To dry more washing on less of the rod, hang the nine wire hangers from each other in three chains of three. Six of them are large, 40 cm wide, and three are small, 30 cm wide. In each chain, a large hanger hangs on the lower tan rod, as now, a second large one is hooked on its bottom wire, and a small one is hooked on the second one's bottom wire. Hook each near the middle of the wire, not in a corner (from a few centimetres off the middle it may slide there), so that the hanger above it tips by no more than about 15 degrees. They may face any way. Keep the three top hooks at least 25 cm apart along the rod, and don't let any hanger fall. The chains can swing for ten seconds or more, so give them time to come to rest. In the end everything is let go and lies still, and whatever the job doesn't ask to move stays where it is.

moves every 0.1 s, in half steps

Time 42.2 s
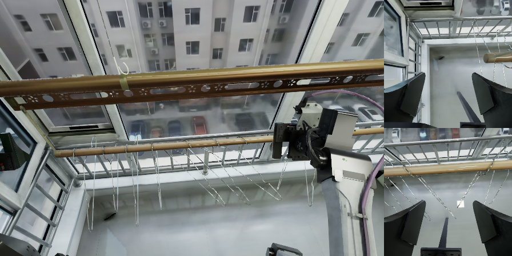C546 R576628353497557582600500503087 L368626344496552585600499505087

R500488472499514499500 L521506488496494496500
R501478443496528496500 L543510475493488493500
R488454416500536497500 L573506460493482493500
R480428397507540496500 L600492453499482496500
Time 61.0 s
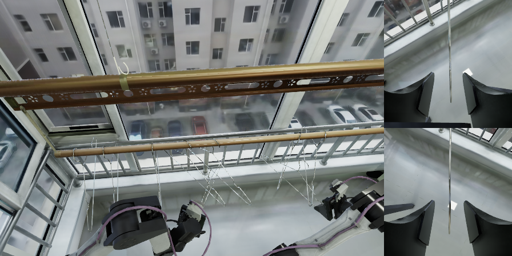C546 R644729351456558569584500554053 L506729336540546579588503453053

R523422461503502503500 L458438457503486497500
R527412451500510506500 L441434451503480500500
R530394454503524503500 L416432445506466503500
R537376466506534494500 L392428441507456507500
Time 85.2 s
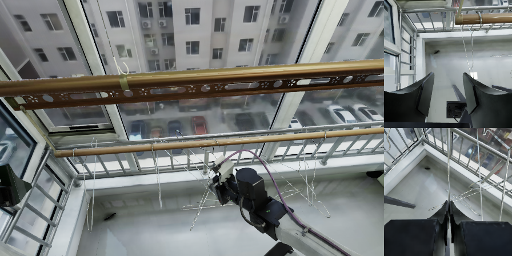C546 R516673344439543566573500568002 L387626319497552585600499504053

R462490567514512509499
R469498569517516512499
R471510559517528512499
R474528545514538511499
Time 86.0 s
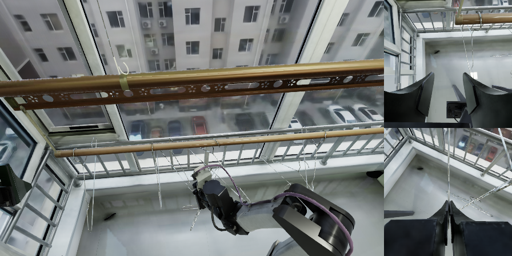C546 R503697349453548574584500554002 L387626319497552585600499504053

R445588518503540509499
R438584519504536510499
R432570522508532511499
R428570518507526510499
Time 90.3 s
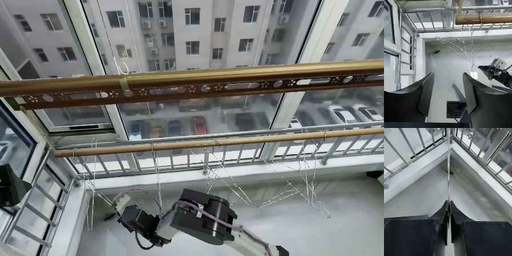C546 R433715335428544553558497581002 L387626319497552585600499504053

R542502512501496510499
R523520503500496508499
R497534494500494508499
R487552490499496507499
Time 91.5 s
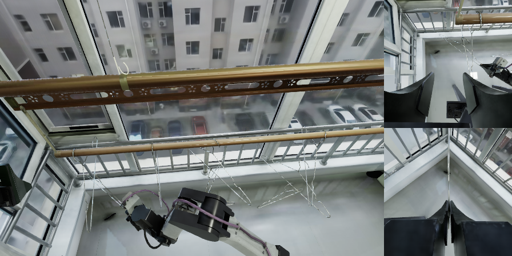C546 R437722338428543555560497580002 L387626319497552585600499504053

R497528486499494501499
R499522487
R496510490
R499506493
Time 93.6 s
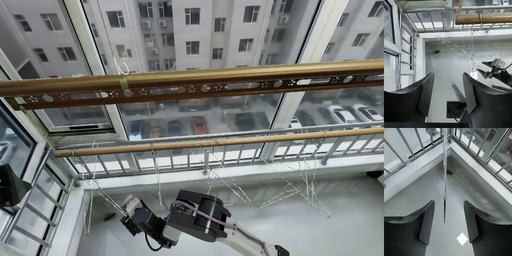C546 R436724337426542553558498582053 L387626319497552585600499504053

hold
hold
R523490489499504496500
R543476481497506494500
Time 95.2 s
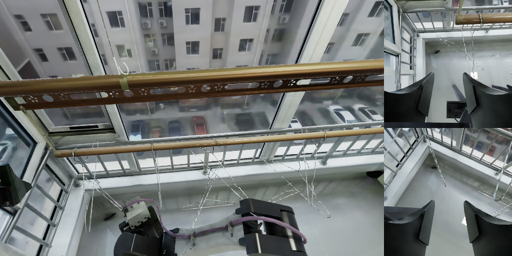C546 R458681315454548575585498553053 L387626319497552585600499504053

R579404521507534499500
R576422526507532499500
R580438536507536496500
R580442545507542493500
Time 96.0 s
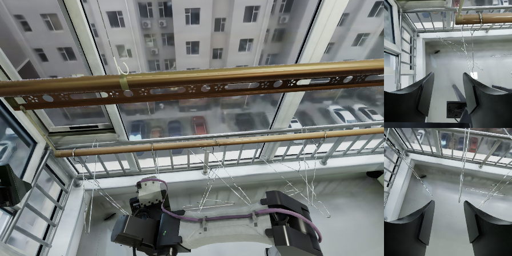C546 R470667325476548585596500527053 L387626319497552585600499504053

R532518567506518492500
R521526558506512492500
R511524545506506494500
R509528541504504496500
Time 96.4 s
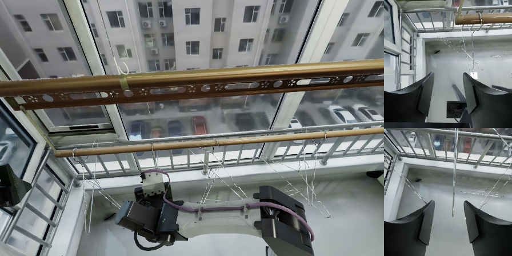C546 R471670333482547586598499521053 L387626319497552585600499504053

R508530540504502496500
R508532540504502496500
R509522538506504497500
R509514535504508499500
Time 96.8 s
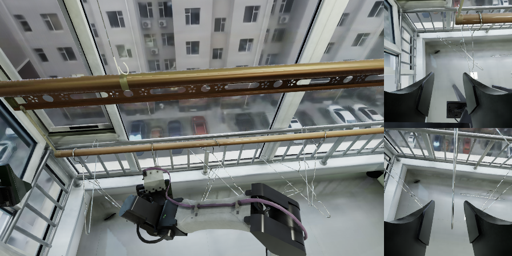C546 R471675339482547587598498521053 L387626319497552585600499504053

R511506526504506499500
R511502517504506499500
R511498511
R513500510503504497500
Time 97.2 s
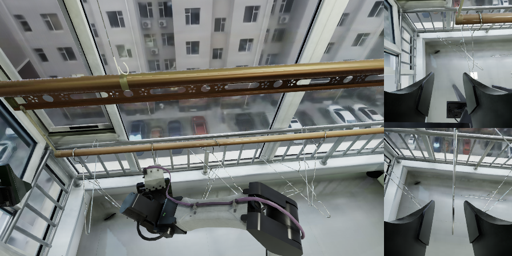C546 R470675340482546587598499520053 L387626319497552585600499504053

R515502510503504494500
R515502510503504494500
R514502509503504494500
R514502506
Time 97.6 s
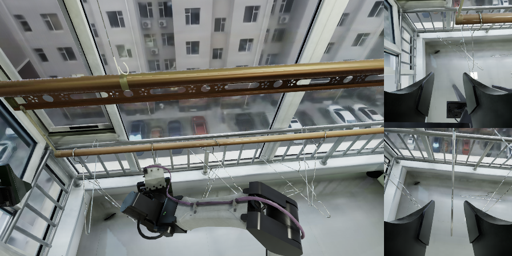C546 R471675341483546587598499520053 L387626319497552585600499504053

R511502503
R510502502
R508500503
R506498503
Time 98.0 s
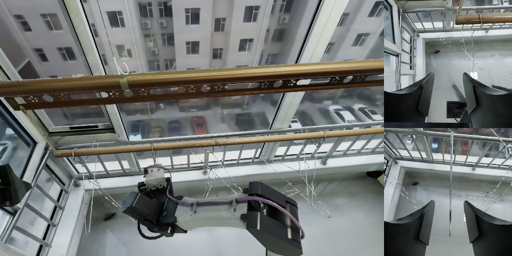C546 R471675341484546588598498519053 L387626319497552585600499504053

R504500501
hold
hold
hold
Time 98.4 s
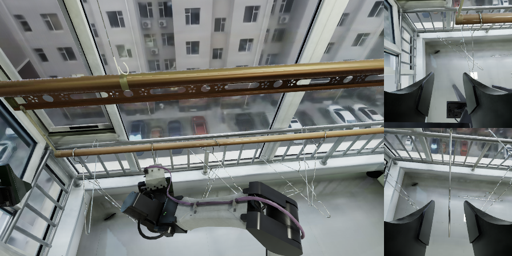C546 R472675341485545588598497518053 L387626319497552585600499504053

R501502499500500500460
R501500499500500500460
R501500499500500500463
R500500500499500501486
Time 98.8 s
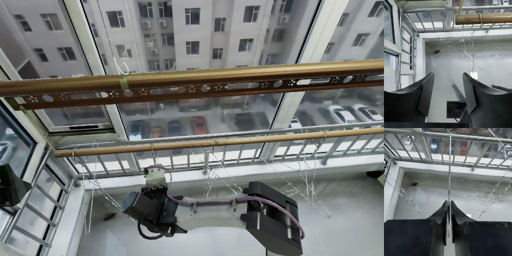C546 R472675341485545588598497518003 L387626319497552585600499504053

hold
hold
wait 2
R504472496500504500499
R509444492500510500499
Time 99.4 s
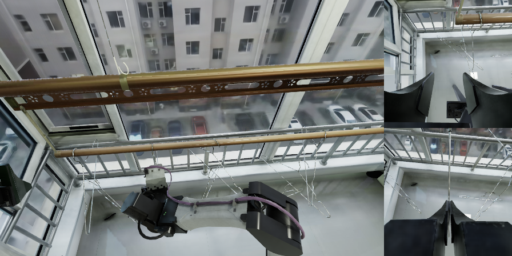C546 R473675341486546588598496518002 L387626319497552585600499504053

R507428482501510501499
R503418477503508506499
R508434462504506507499
R513446448504504507499
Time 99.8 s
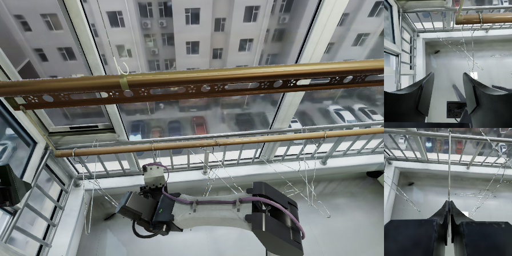C546 R474670339490547588599494514002 L387626319497552585600499504053

R512462441506502509499
R508476439504502510499
R495496446504498513499
R488516450503494511499
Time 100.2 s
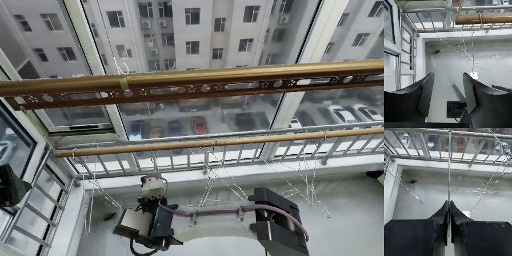C546 R474672330488547588599495516002 L387626319497552585600499504053

R478526474506488511499
R458522494507480516499
R446522508508474517499
R438522511505470517499
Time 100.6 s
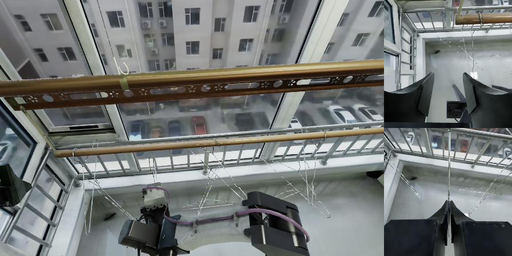C546 R473680328481545587597494524002 L387626319497552585600499504053

R428524512503462517499
R421528516501454518499
R412546524503444517499
R403558533503436517499
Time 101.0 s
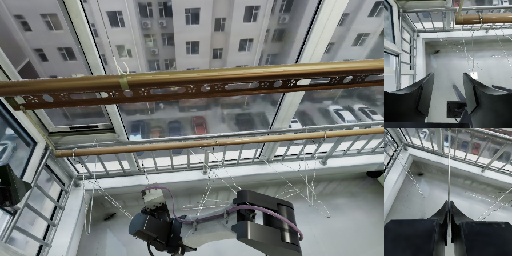C546 R468690332466546582591495541002 L387626319497552585600499504053

R386562544507434518499
R372558549510432524499
R374564548511430526499
R375568547511428526499
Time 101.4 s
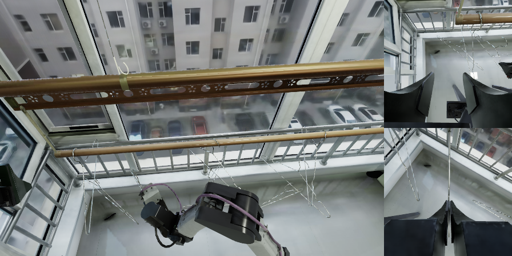C546 R460713342449551570578494562002 L387626319497552585600499504053

R372564547511426526499
R372560547511424528499
R381562541508424526499
R392572536505422520499
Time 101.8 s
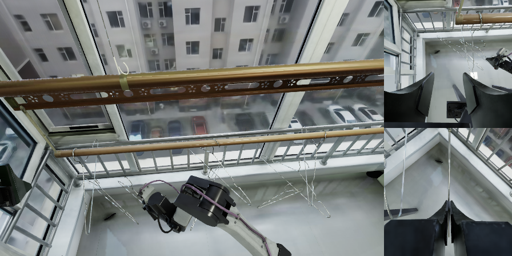C546 R450735352432552552559497581002 L387626319497552585600499504053

R402566529504424518499
R411562523504426518499
R422556515501428516499
R432558505500428511499
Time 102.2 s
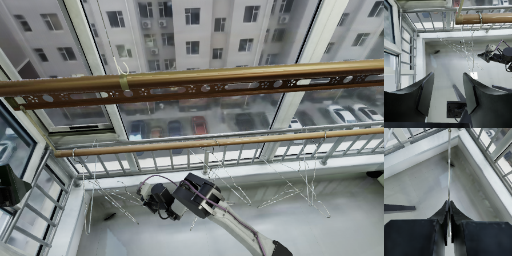C546 R440749361419549531535499594002 L387626319497552585600499504053

R443556499497430508499
R452556494496432507499
R461550491496436507499
R466546488494440506499
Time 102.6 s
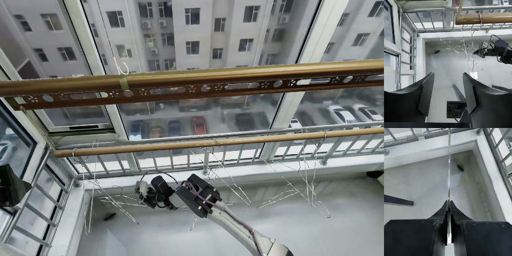C546 R434759367413548510512500599002 L387626319497552585600499504053

R468528493497450508499
R469512500501462513499
R478502488500472511499
R485496481500478508499
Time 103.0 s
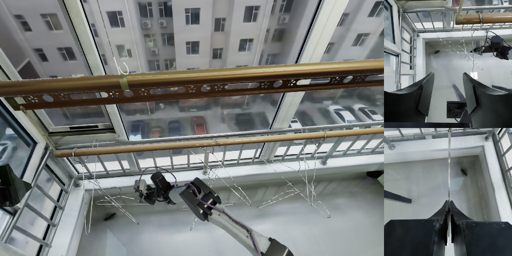C546 R431763370411546500500499600002 L387626319497552585600499504053

R488492476499480507499
R485488479500482508499
R485486481500484508499
R485486481500486508499
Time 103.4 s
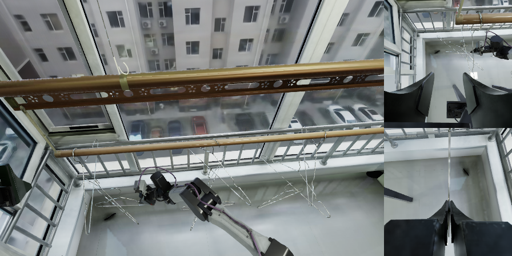C546 R430763369411546498497500600002 L387626319497552585600499504053

R487488484500488508499
R490492487499490507499
R494494491500494506499
R496496496
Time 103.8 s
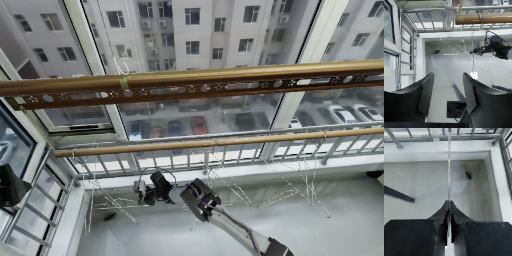C546 R429762367410543493493501600002 L387626319497552585600499504053

hold
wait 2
R500498503
hold
hold
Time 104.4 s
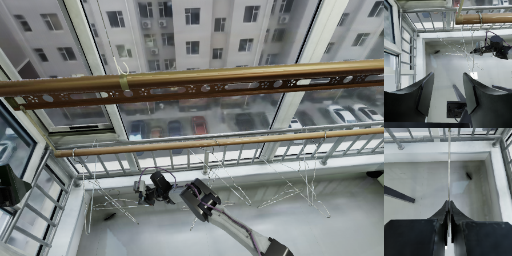C546 R429762367410543493492500600002 L387626319497552585600499504053

hold
hold
hold
R501504499
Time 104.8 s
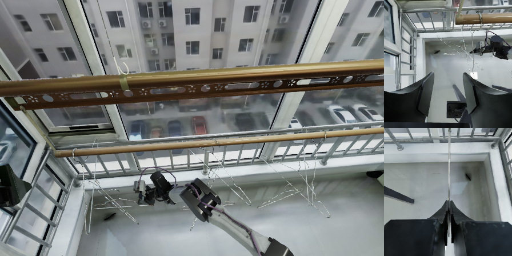C546 R429761367410542493492500600002 L387626319497552585600499504053

hold
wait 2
R492488489500504500499
R483476474501508501499
R471478459501508501499
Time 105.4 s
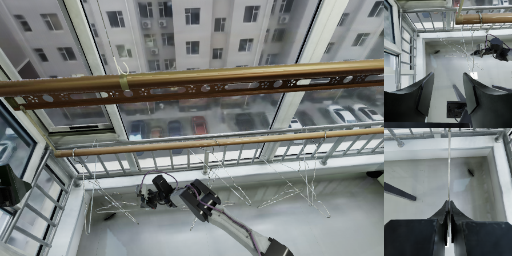C546 R433768363411546493494503600002 L387626319497552585600499504053

R441456457506504506499
R425438478510500513499
R435446494508498511499
R457470516507500510499
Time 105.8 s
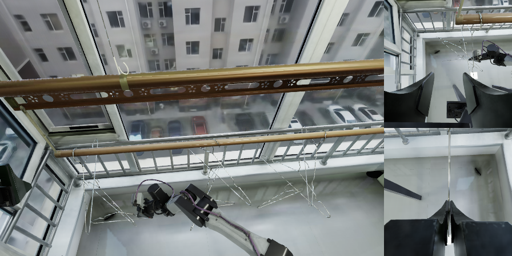C546 R428769355412546491492503600002 L387626319497552585600499504053

R473490532506502509499
R490518527
R507546510499502499499
R514542503496502496499
